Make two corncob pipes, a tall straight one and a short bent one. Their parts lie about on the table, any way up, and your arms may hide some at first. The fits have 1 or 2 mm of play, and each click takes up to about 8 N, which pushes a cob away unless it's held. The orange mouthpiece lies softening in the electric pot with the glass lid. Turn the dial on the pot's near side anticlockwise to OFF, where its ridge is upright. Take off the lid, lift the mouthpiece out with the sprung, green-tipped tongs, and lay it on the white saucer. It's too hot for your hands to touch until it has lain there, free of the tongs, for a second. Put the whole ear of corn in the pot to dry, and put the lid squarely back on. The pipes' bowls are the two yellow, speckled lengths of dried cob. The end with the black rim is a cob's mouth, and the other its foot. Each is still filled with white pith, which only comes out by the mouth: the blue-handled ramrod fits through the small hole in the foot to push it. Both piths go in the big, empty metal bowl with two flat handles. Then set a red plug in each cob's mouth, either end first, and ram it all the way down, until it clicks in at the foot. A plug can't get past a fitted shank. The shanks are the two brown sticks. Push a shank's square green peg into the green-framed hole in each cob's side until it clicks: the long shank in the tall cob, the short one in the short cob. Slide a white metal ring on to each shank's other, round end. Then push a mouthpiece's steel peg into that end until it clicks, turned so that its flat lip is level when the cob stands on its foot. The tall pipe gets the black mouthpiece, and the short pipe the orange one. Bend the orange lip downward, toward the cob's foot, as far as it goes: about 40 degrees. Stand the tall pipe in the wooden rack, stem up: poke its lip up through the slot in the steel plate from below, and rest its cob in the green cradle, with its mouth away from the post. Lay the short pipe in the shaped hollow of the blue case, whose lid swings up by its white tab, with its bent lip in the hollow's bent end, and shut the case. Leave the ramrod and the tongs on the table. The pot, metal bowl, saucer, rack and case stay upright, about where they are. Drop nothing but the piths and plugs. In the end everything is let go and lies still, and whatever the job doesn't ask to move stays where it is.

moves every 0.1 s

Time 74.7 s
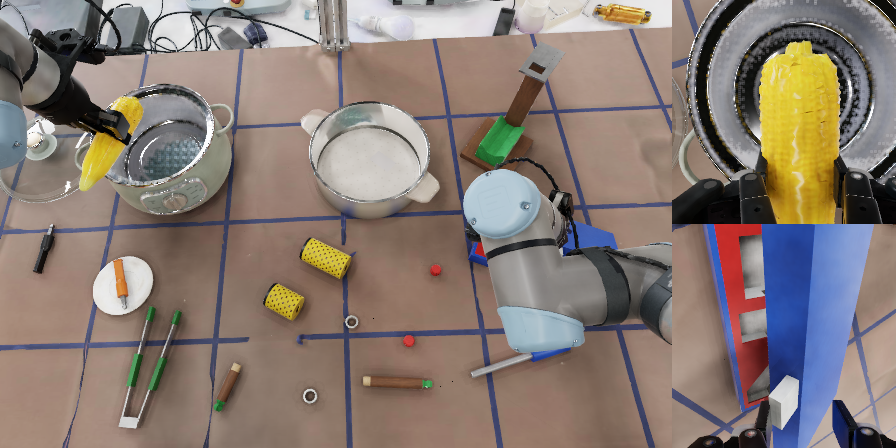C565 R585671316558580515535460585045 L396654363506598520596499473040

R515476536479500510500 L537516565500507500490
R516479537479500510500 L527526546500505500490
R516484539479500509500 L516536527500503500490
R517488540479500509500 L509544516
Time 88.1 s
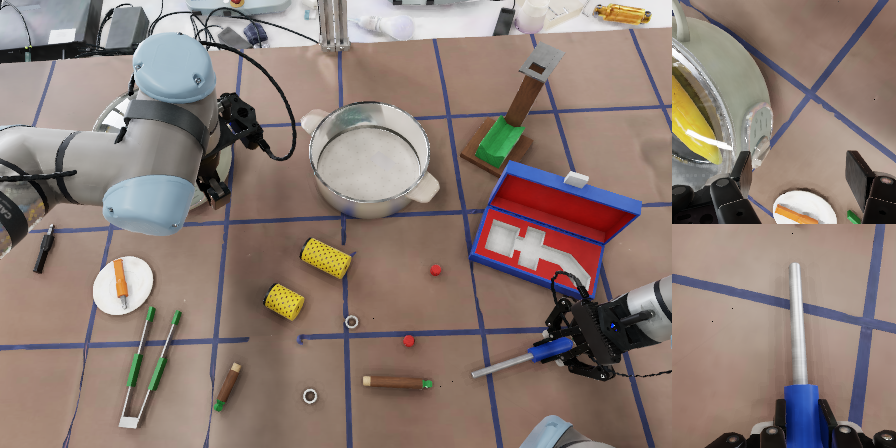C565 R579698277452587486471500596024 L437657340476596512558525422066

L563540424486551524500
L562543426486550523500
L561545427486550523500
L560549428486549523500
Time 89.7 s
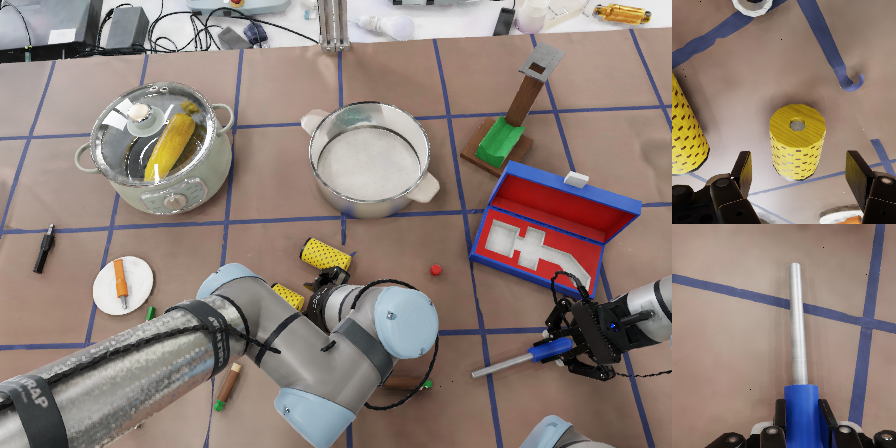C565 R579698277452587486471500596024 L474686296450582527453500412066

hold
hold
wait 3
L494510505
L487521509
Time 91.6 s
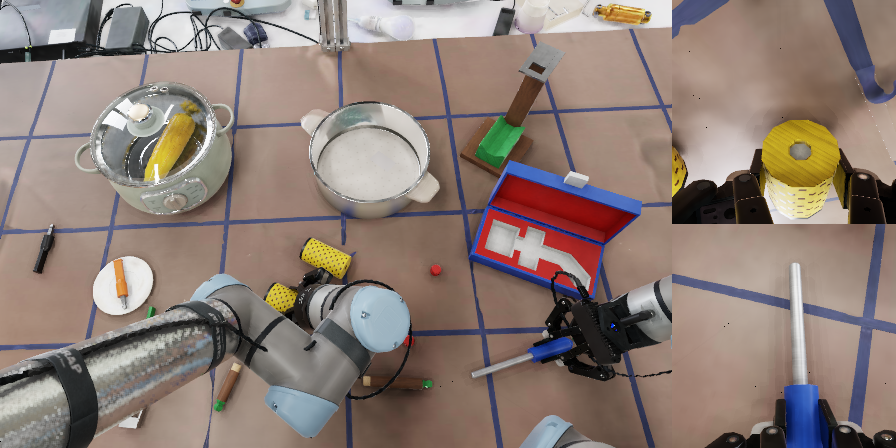C565 R579698277452587486471500596024 L468697300449582527453501412046

R500470500 L502469502501500498490
R494455509497505497490 L515454516505497489490
R488445517494510493490 L529443530510494479490
R476439533489520487490 L544440546515491468490
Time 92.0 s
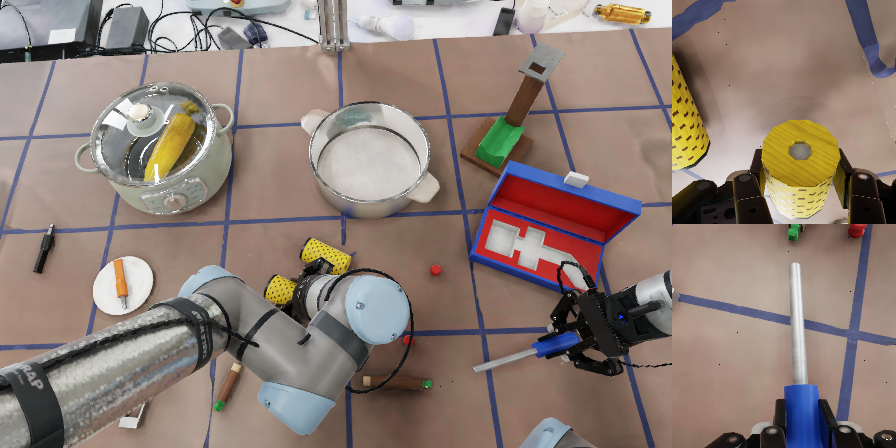C565 R578689279454587485475503597024 L470688303455584529455507411046

R466435546484528482490 L555440558519489460490
R458433556481534478490 L564444568522487454490
R453432562479538476490 L570448574524486450490
R451432564477540475490 L573453579526486448490
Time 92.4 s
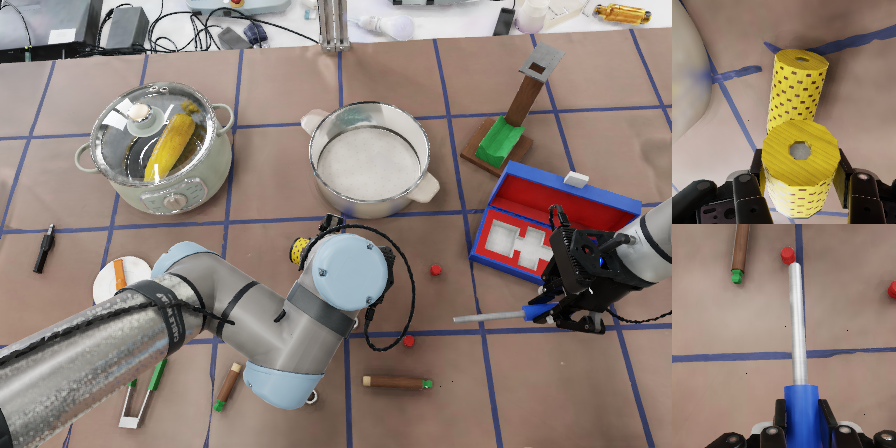C565 R571675289463591483498518598024 L482677316479590539469532410046

R449432566477541474490 L575457582527485446490
R448432566477542474490 L576466583527485445490
R448433567476542473490 L577473583527485444490
R448433566476542473490 L572483578525486447490
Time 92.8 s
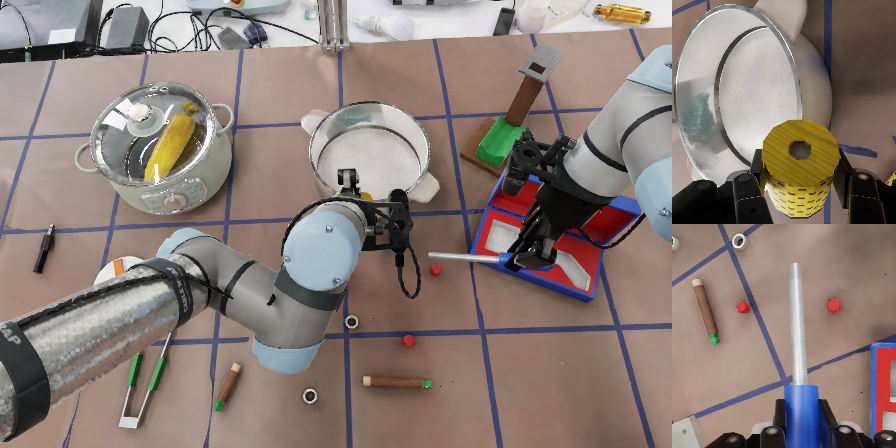C565 R558657307477594473540534585024 L503668339515578561507560421046

R448433566476542473490 L567491572524487450490
R448433566476541473490 L554496557519490460490
R448433566476541473490 L542499544515492468490
R456447559480535477490 L527500528510495479490
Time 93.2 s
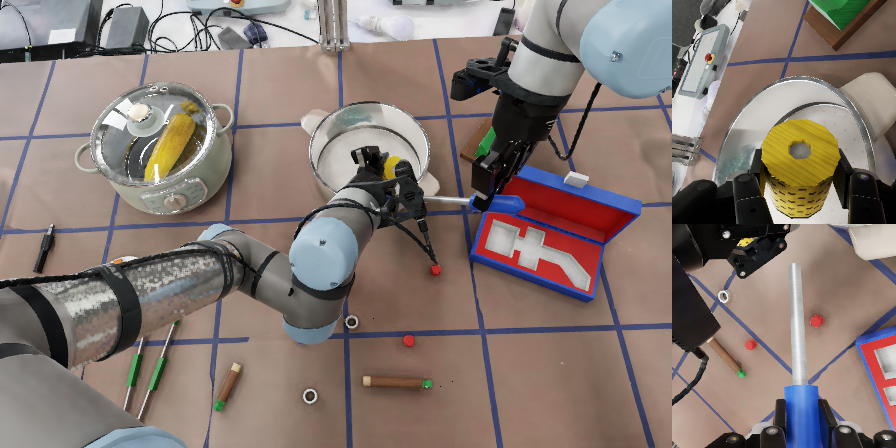C565 R546640323486591460574536557024 L517666354533558575536565434046

R465461553484529481490 L517500517506497487490
R478479540489519487490 L510500509503499493490
R488492530493512492490 L506499504502500497490
R494499519496506496490 L504499502
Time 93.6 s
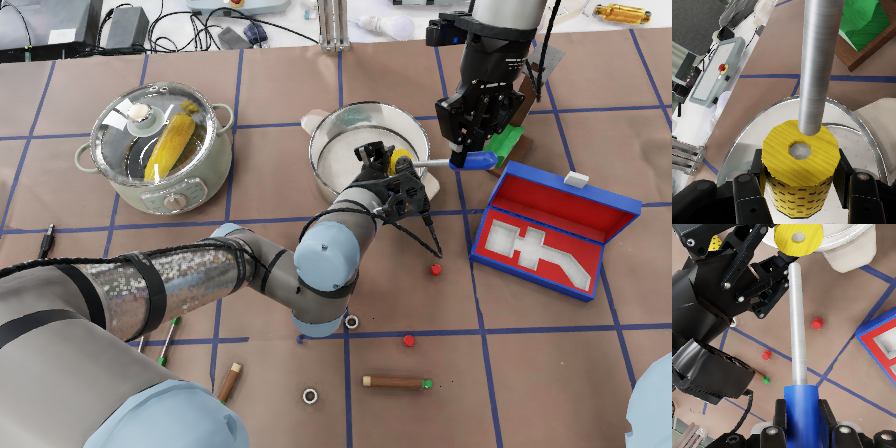C565 R539633334489588453587531538024 L519667357536552578543565437046

R497501511498503498490 L502499501
R499502506 L502499500
R500501503
hold
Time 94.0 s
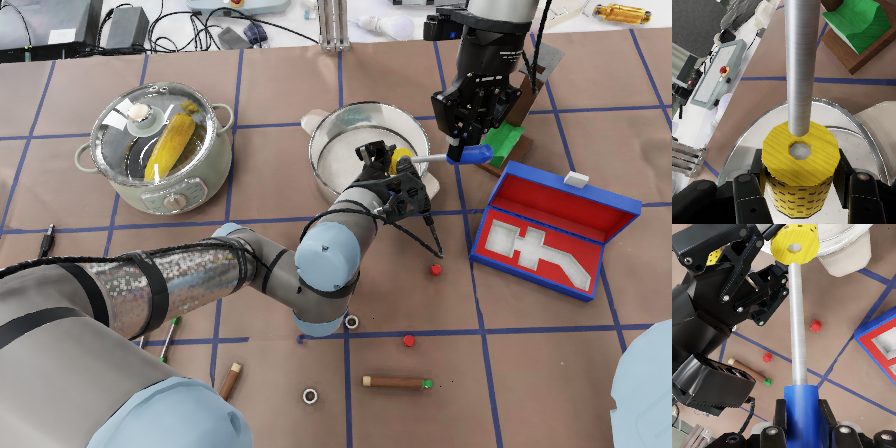C565 R539633336489587452588531536024 L520666357536551578543565437046

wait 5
R498505501
R496510503
R495511503
R495510503
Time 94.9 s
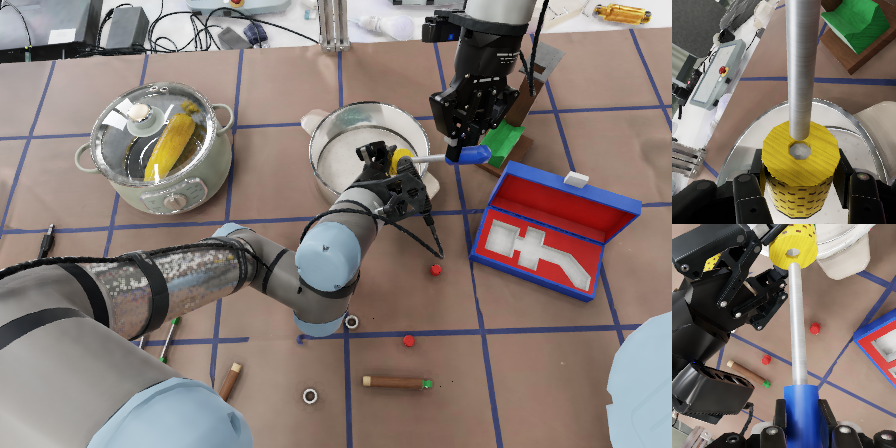C565 R538635337490587452588530536024 L520666357536551578543565437046

R495508503
R496506503
R496505502
R497505502
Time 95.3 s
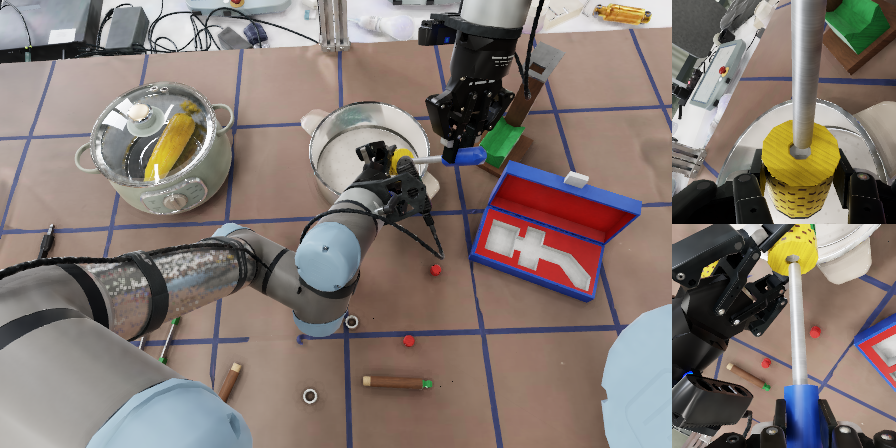C565 R538637337490587452588530536024 L520666357536551578543565437046

R497504502
R497504502
R497504502
R496504503
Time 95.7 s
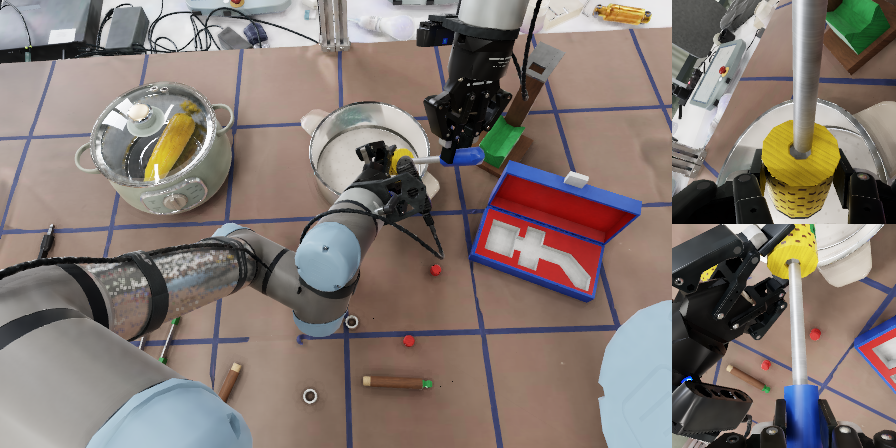C565 R537638338490587452588530536024 L520666357536551578543565437046

R493509505
R490514508
R488519511
R487522512
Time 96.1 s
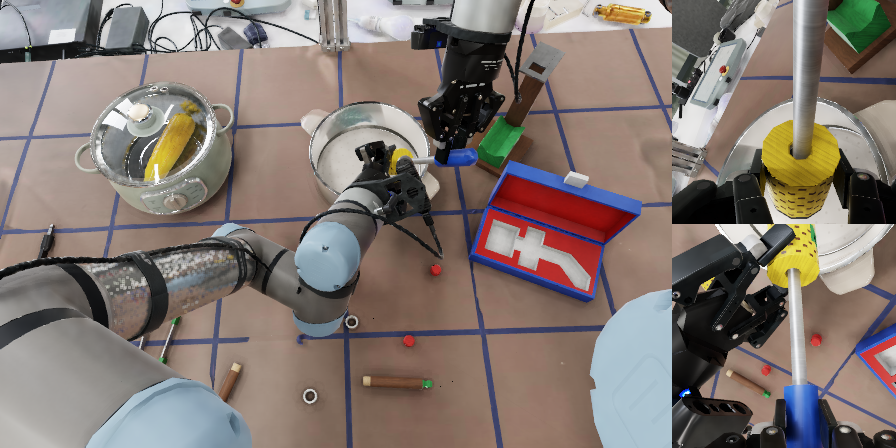C565 R535641339490587452588530536024 L520666357536551578543565437046

R485523514
R485523514501500500490
R485523514
R485523514
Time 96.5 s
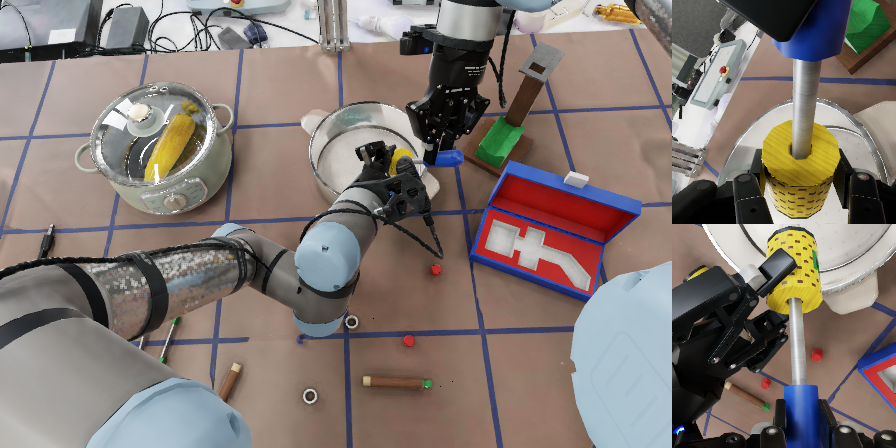C565 R532646343490587452588530536024 L520666357536551578543565437046

R488518510
R491512507
R494507504
R496503502
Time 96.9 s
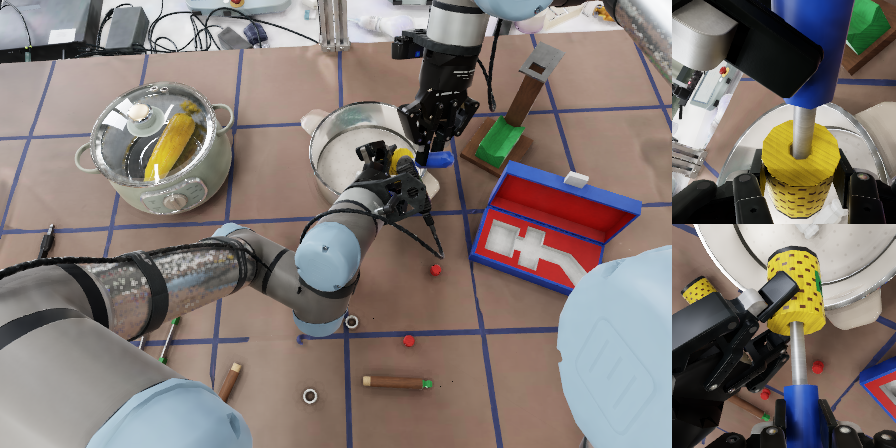C565 R530650344490587452588530536024 L520666357536551578543565437046

R498502501
hold
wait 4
R508486491
R516472483
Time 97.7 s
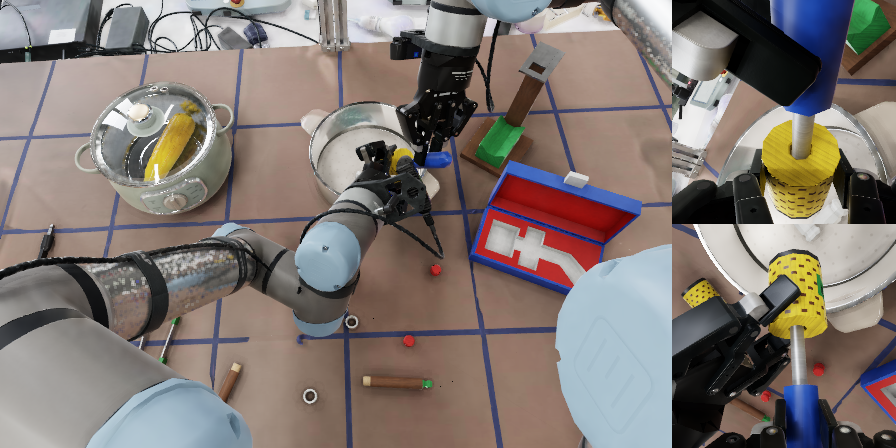C565 R529650345490587453588530536024 L520666357536551578543565437046

R525458475
R531448469
R531450470
R529453472
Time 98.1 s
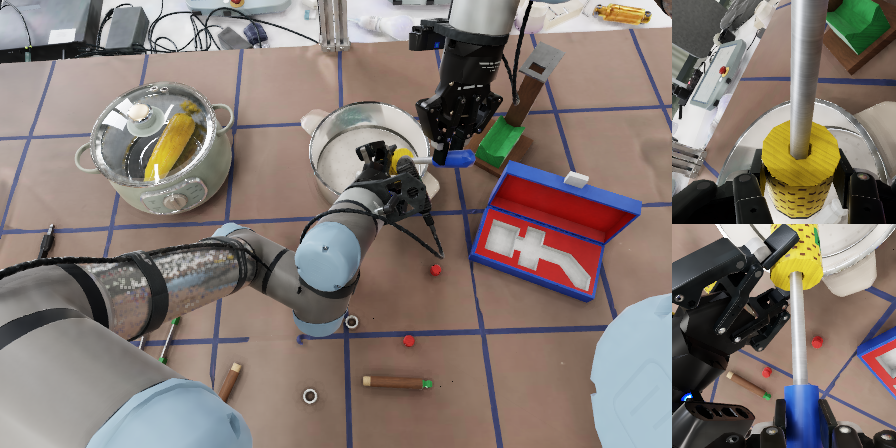C565 R535640339490587452588530536024 L520666357536551578543565437046

R531473469508497505490 L502499474495498492490
R534492464515493510490 L505497448490496485490
R542516456526488518490 L506501424485494478490
R548535448535484525490 L507503408482493474490
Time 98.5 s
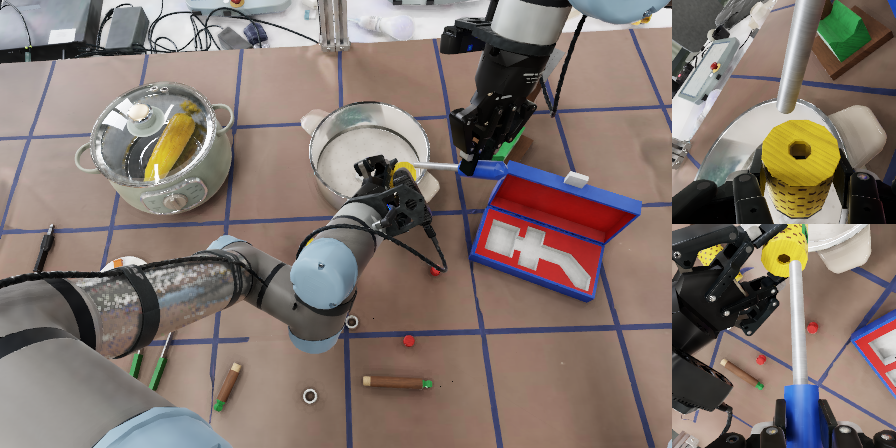C565 R543635331486590459585532542024 L520667350538553576549558435046

R553548442542481529490 L505511400480492473490
R555555438546479532490 L502518396479492473490
R556559436548479533490 L499526396479492474490
R555560435549478533490 L496532398478492475490
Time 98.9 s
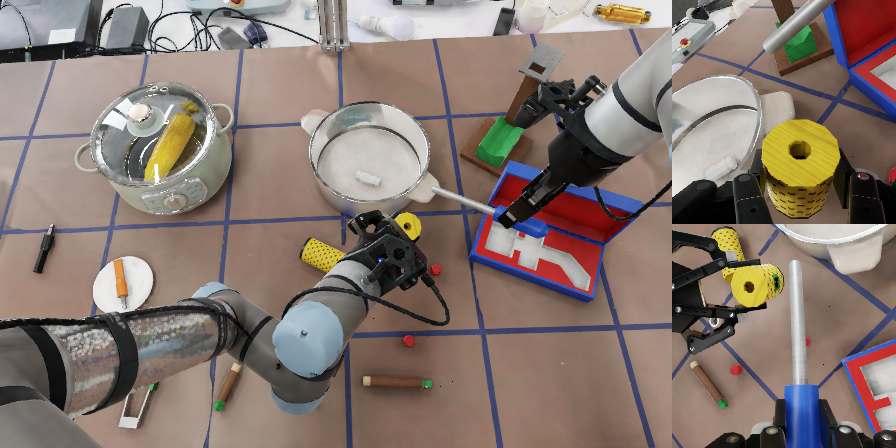C565 R558648315463592490565534568024 L521671323547556569565531431046

R554559436549479532490 L494535406480493478490
R540545451539484525490 L494527431485495484490
R539544453537485524490 L494529438486495486490
R530534464530489519490 L495521458491497491490
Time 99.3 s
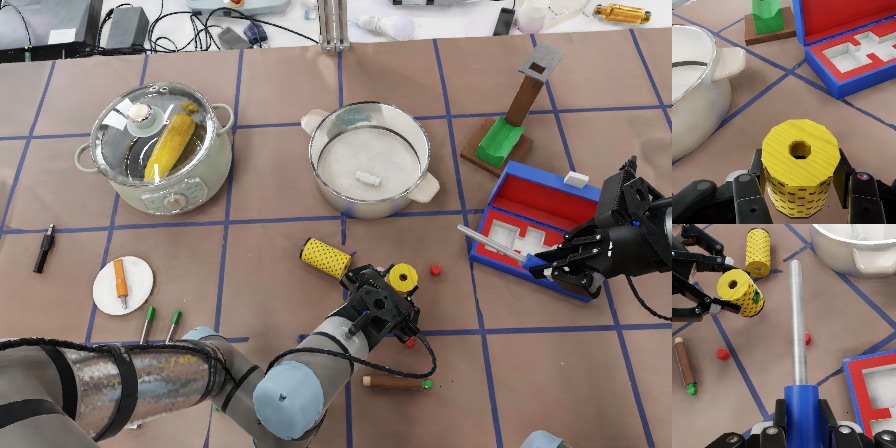C565 R568659303444582510548523585024 L520678305552557564572512431046

R531534464530488519490 L496518466492497492490
R533534462531488520490 L497516472494498493490
R530530466527489518490 L498511480496498495490
R526525470524491516490 L499508486497499497490
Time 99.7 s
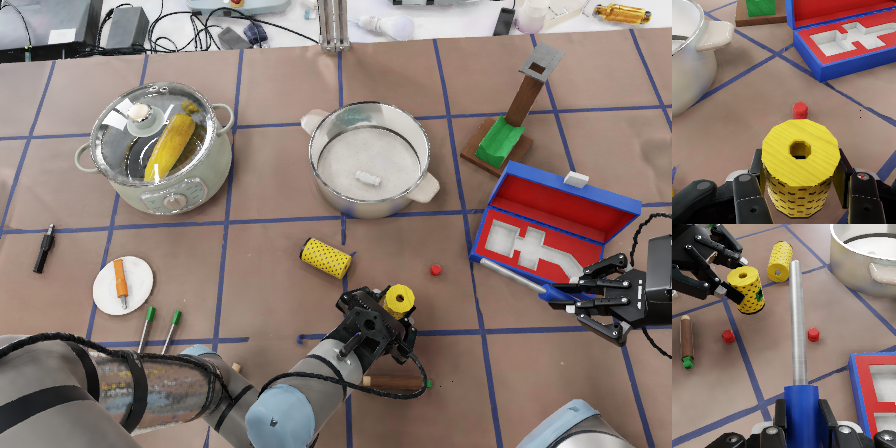C565 R576668294430568521536508593024 L519682297554558561574503433046

R517516480517494512490 L499504492
R510509487511496507490 L500502496
R505504493506498504490 L500501498
R503502496502499502490
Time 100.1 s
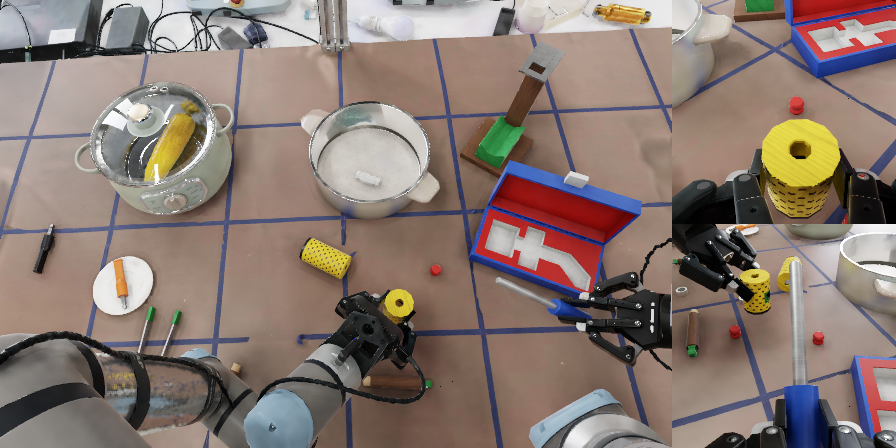C565 R580672289423558526531498595024 L519683296554558561574501433046

R501501498
hold
hold
hold
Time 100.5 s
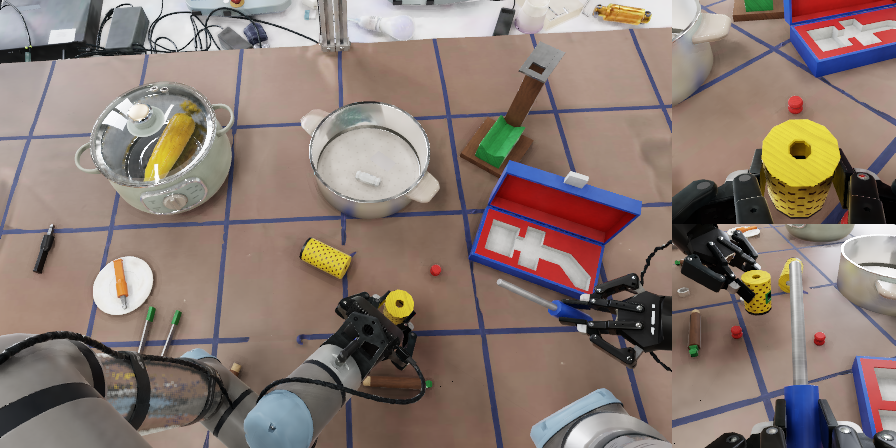C565 R580672289422557526530498595024 L519683296554558561574501433046

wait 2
L512499513
L525498526
L536497539
L544497547
L548496551
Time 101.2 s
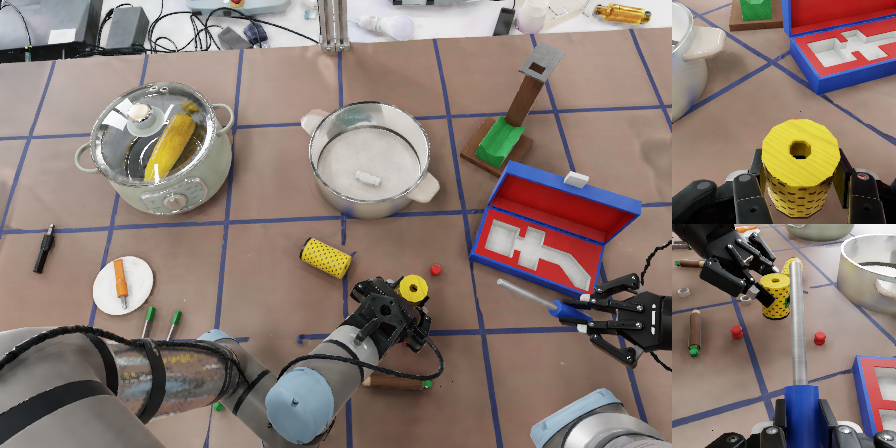C565 R580672289422557526530498595024 L527683303555558561574501433046

L549496553
L541500544
L533505535
L521510523
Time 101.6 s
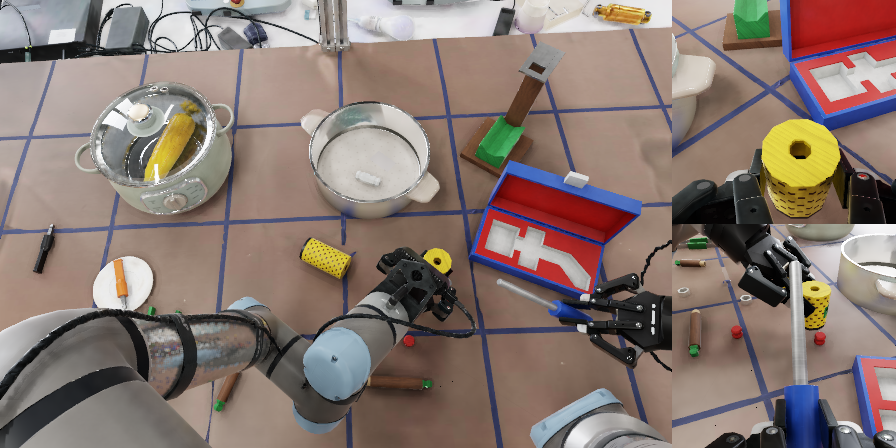C565 R580672289422557526530498595024 L536682313555558561574501433046

L513514514
L507514508
L503512504
L502509502
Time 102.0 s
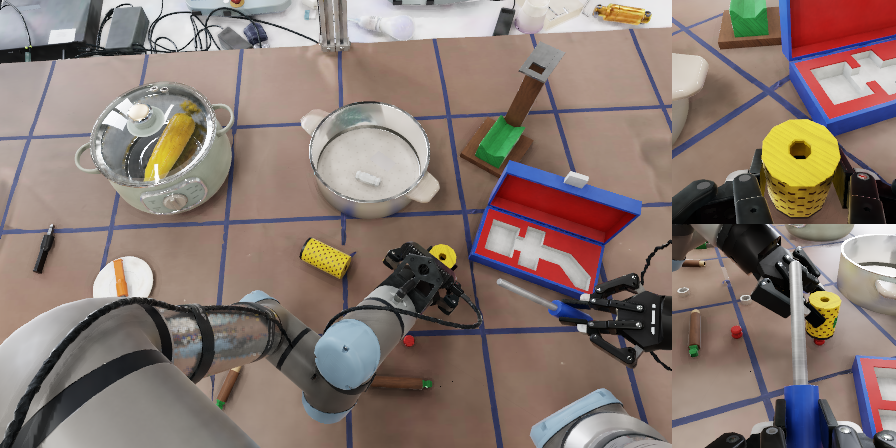C565 R580672289422557526530498595024 L539686317554558561574501433046

L501507501
L500506501
L500505501
L500507501
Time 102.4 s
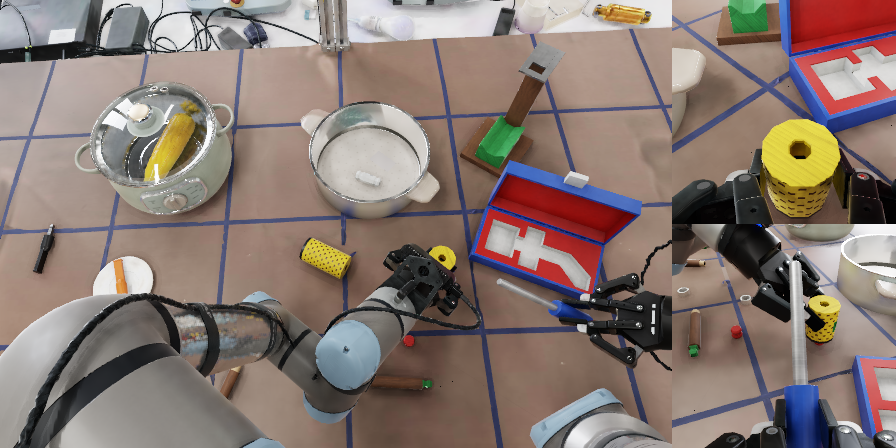C565 R580672289422557526530498595024 L539687317554558561574501433046

L500510501
L500512501
L500514501
L500511501
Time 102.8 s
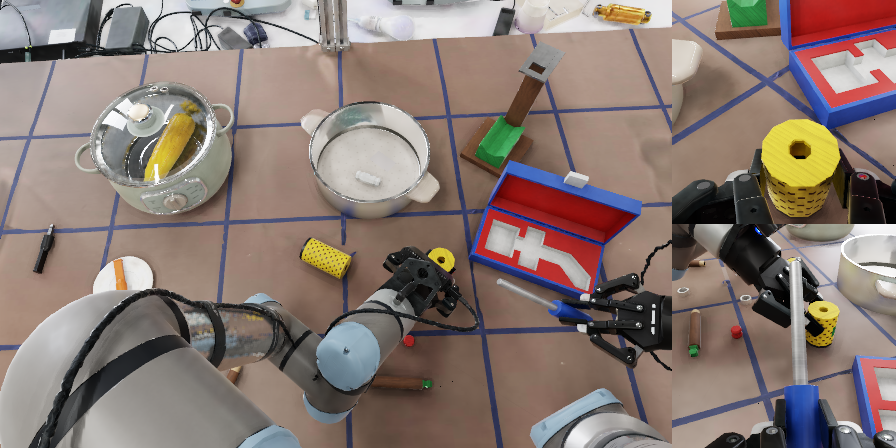C565 R580672289422557526530498595024 L539690317554558561574501433046

L500508501
L500504501
L500502501
hold
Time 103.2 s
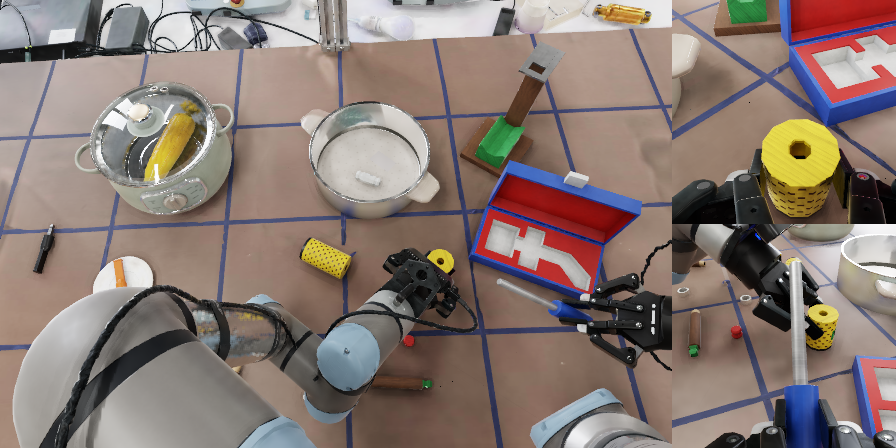C565 R580672289422557526530498595024 L539692317554558561574501433046

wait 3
L499485500500499499490
L499471500
L495450496495496488490
L491435492490494478490
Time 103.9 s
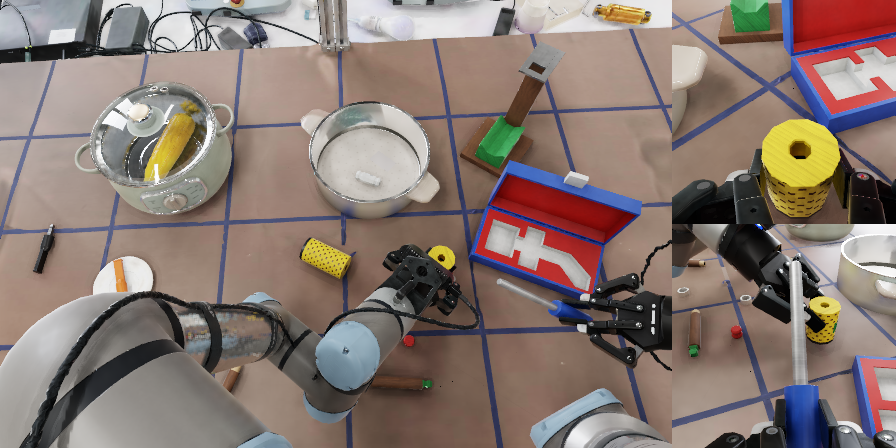C565 R580672289422557526530498595024 L539688317554558561575500433046

R484505505 L487429488484491467490
R468510511 L484429485481489460490
R465523512 L482435483478488455490
R467535511 L481442482477487453490
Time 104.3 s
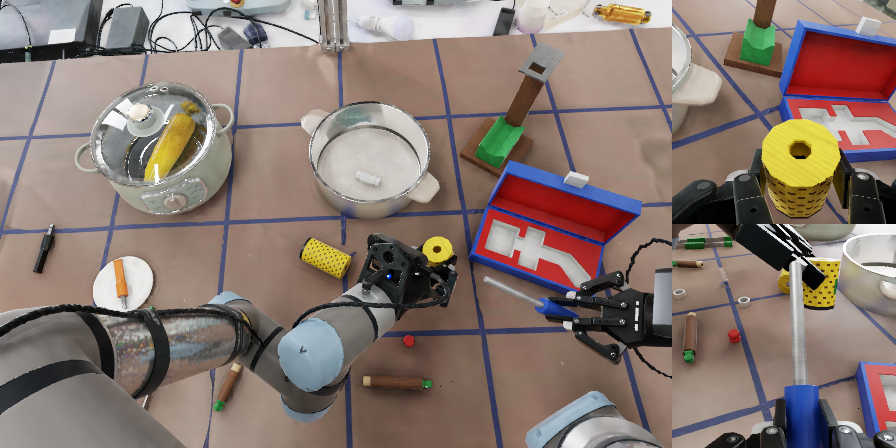C565 R575674291422557526530498595024 L536670314566547559575465444046

R470528509 L481453481477487452490
R471518508 L480462481477487452490
R475507507 L481474482478488455490
R479500506 L482486483479489458490
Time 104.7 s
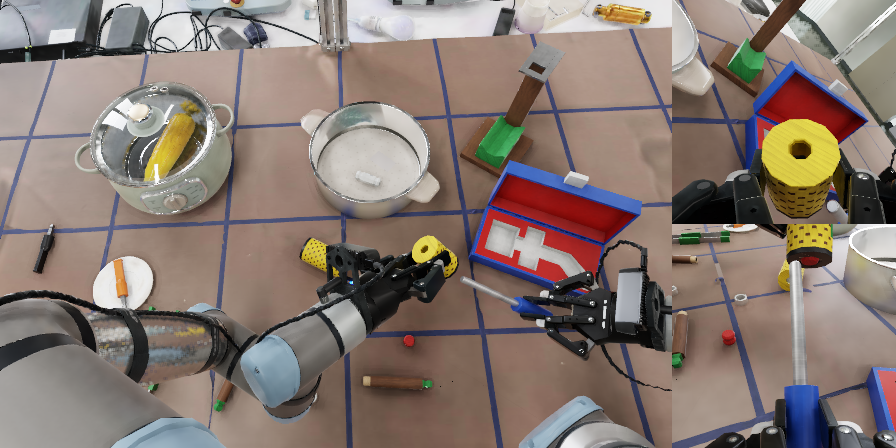C565 R568680293422557526530498595024 L531660310575530559559429462046

R486498504 L486493486483491466490
R491497503 L489498489487493473490
R495498502 L492500492491495482490
R497499501 L495500495495497489490
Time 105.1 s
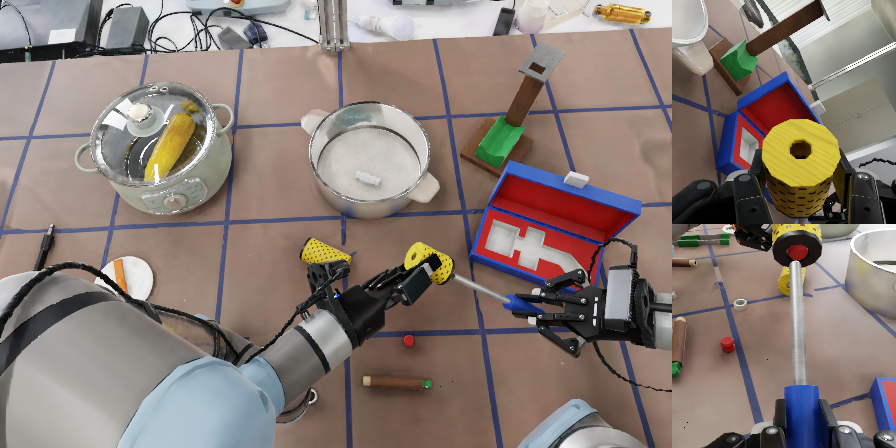C565 R565679293422557526530498595024 L528659307577518562542413474046

L497500497497499494490
L498500498
hold
hold
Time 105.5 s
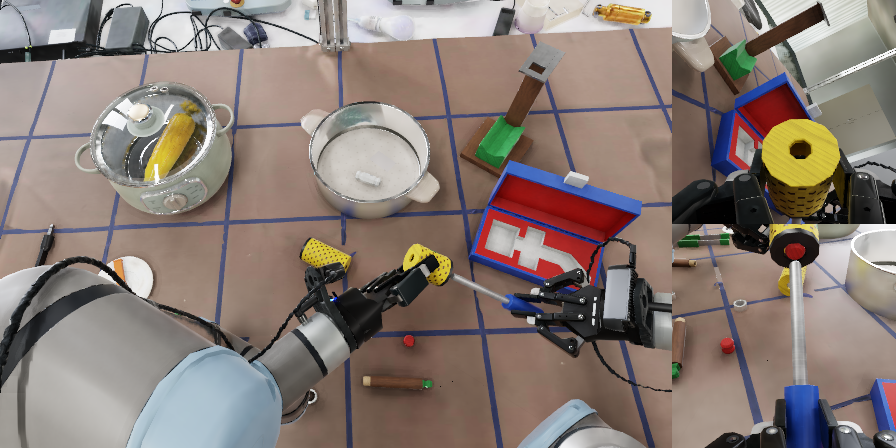C565 R565679294422557526530498595024 L528659307577517562538411476046

hold
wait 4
R497498500500500499490
R494496501499500497490
R494496501
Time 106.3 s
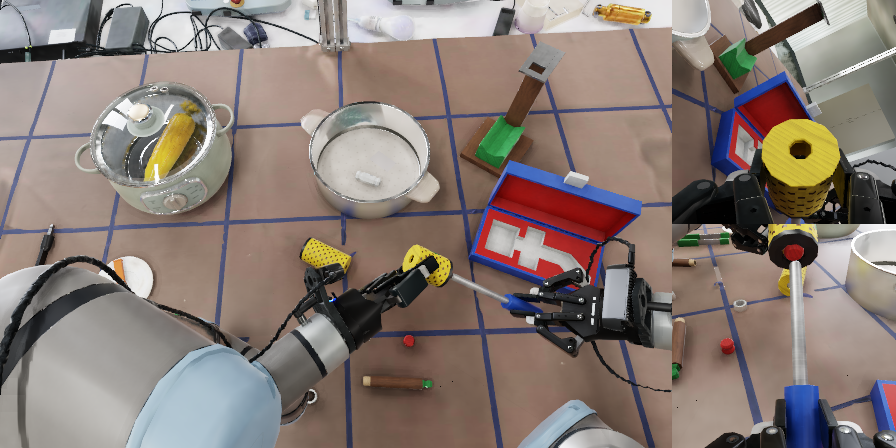C565 R564679294422558526530498595024 L528659306577517562538411476046

R495497501
R493496502
R491495502
R488494504
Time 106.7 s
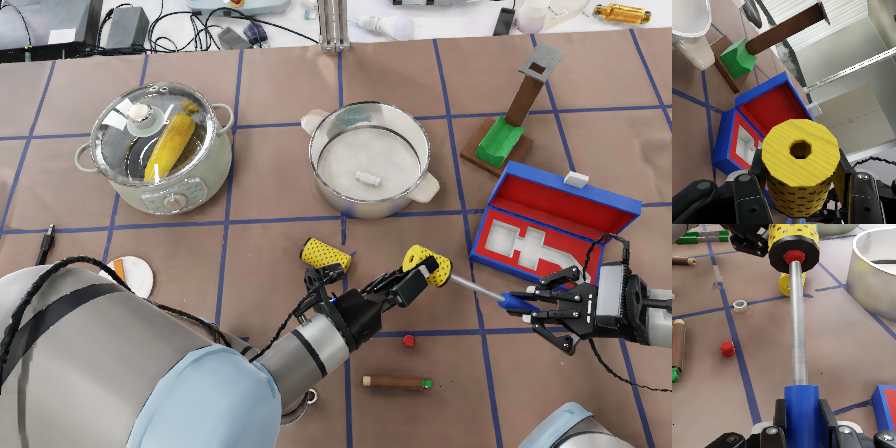C565 R563678294423559526530498595024 L528659306577517562538411476046

R485493504
R482491505
R479490506
R480490506
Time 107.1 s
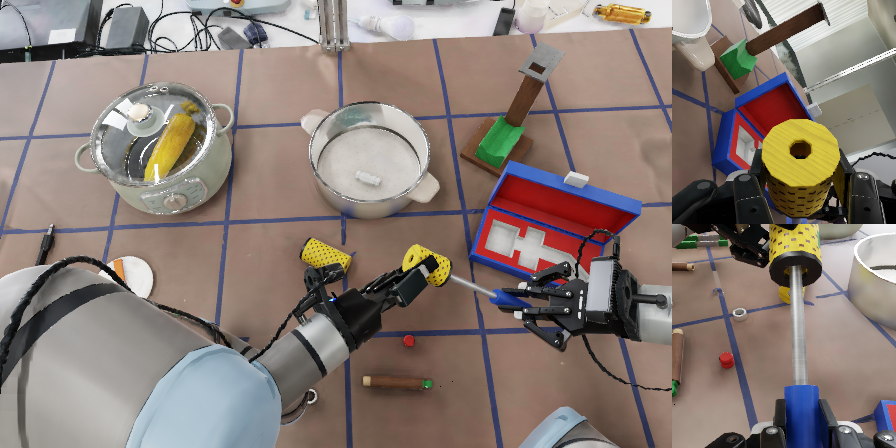C565 R559676295423559525530498595024 L528659306577517562538411476046

R482491505
R486493504
R488494504
R490495503
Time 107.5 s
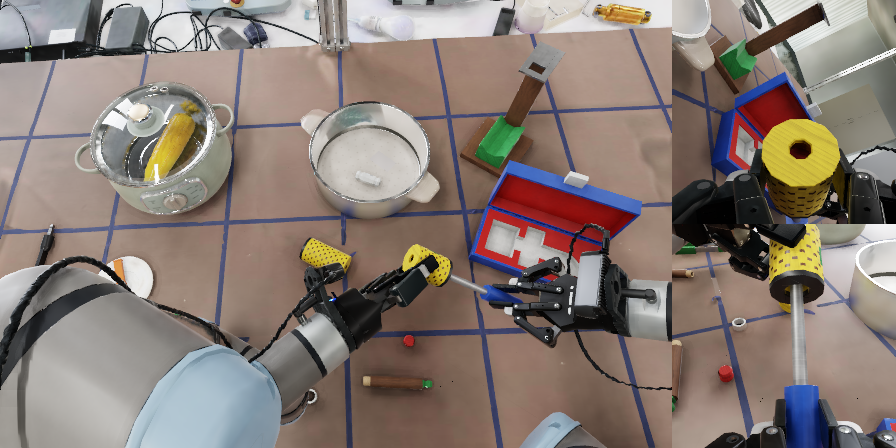C565 R555674296423559525530498595024 L528659306577517562538411476046

R492496503
R494497502
R496498501
R498499501
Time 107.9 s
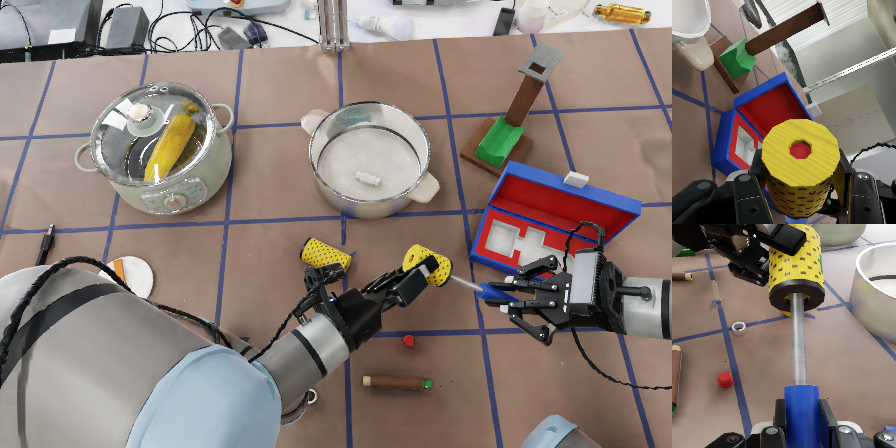C565 R554673297423559525530498595024 L528659306577517562538411476046

hold
hold
hold
R515507495
R531514491
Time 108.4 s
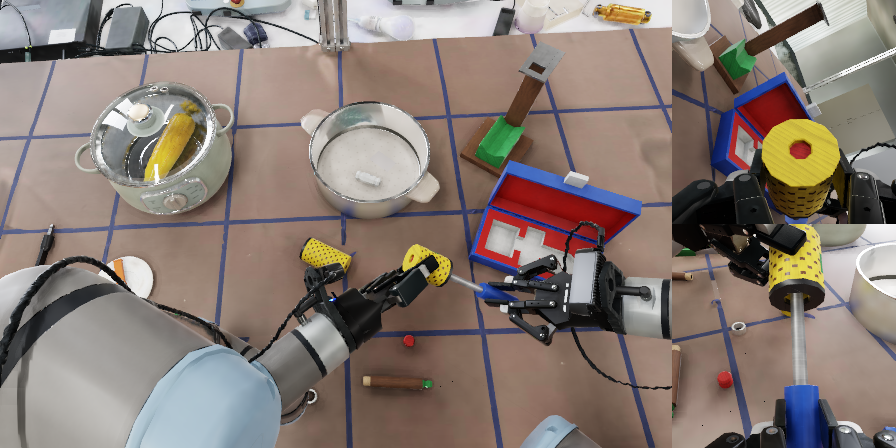C565 R553673297424559525530498595024 L528659306577516562538411476046

R544520487501500501490
R551524484
R546522483500498498490
R538520482499497495490
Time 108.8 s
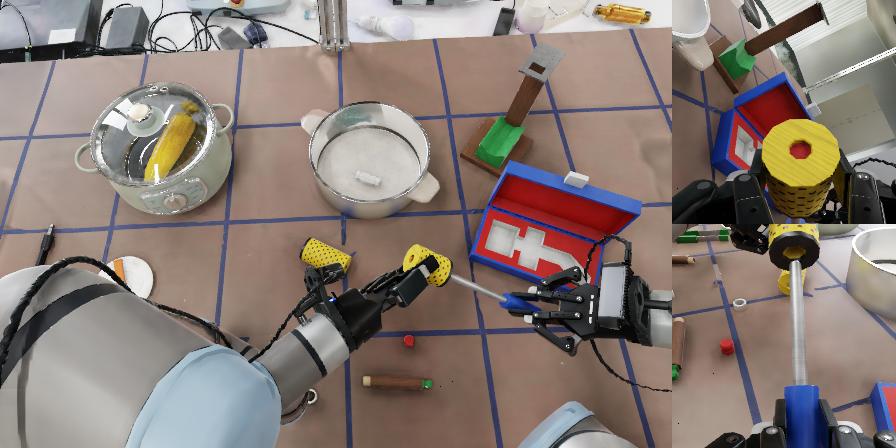C565 R565679293424559526530497595024 L528659306577516562538411476046

R528519474496490483490
R520519466493484472490
R515521462491481465490
R512523460490479461490
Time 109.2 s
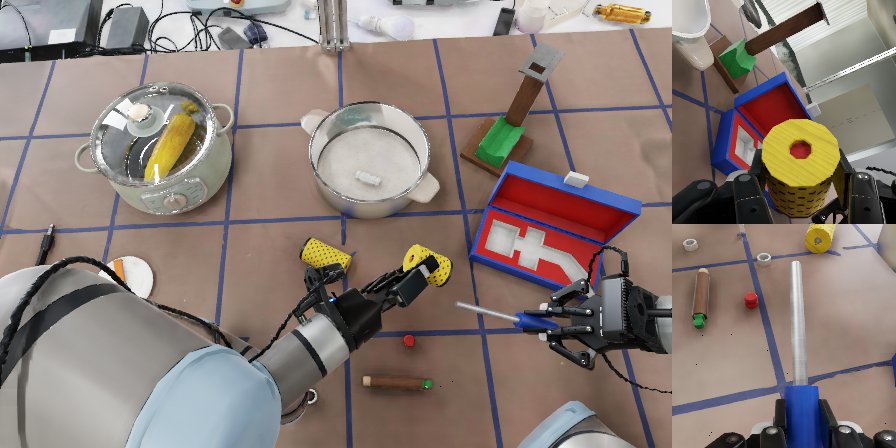C565 R570684286434574514518498598024 L528659306577517562538411476046

R509530469493484469490
R507536478495489478490
R505535488497493487490
R503532493499497493490
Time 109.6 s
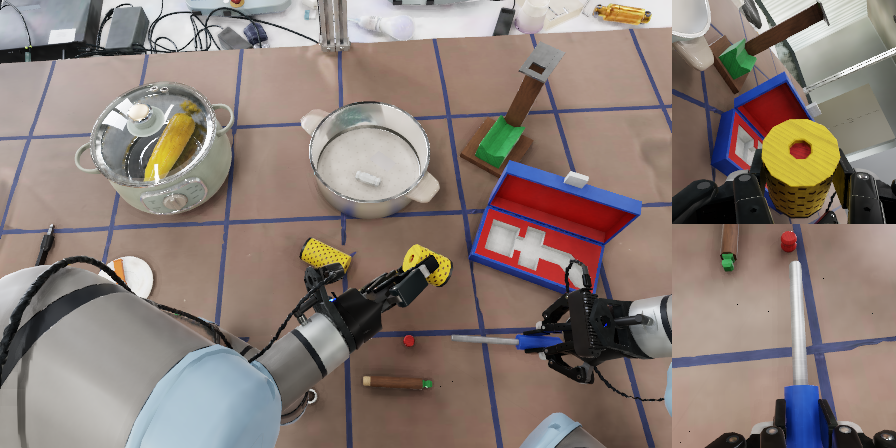C565 R572691280450586504507500600024 L528659306577517562538411476046

R501525497499498497490
R501519498
R500513499
R500508499
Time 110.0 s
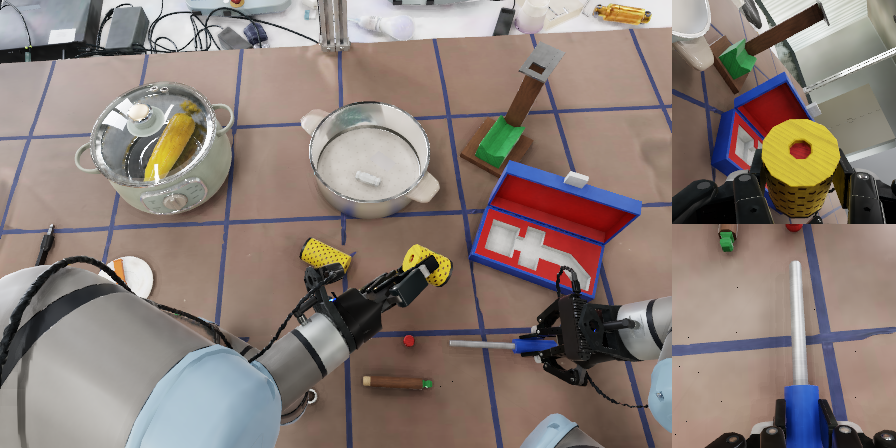C565 R572696279451587503506500600024 L528659306577517562538411476046

R500505499500500500522
R500503499500500500522
R500502499500500500522
R500501500500500500522
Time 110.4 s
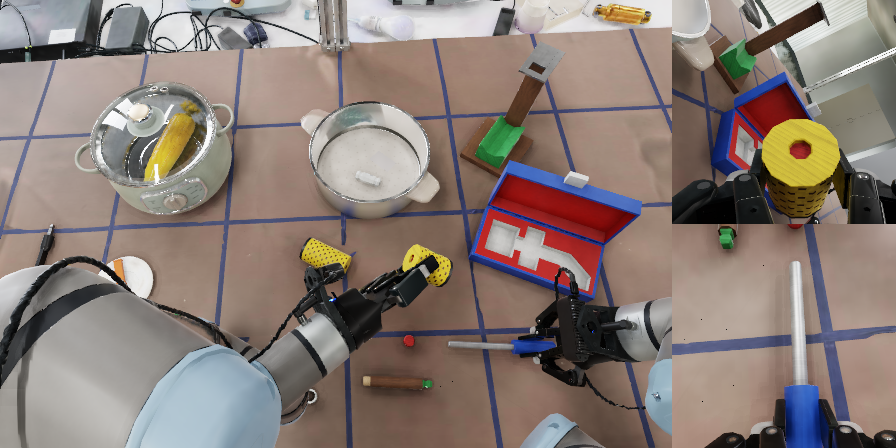C565 R572697279451587503506500600033 L528659306577517562538411476046

R501501500500500500522
R501501500500500500506
hold
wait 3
R499481500
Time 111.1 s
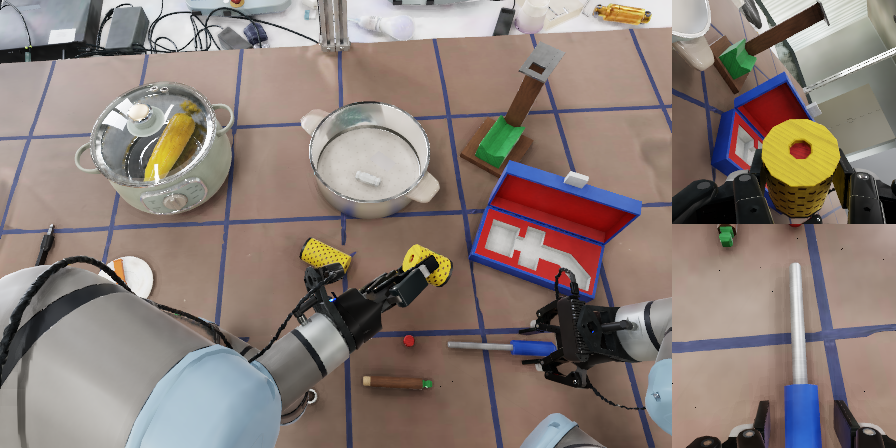C565 R572698279451587503506500600047 L528659306577517562538411476046

R498462500
R477459498493508498500
R457462495486515496500
R458474495486514496500
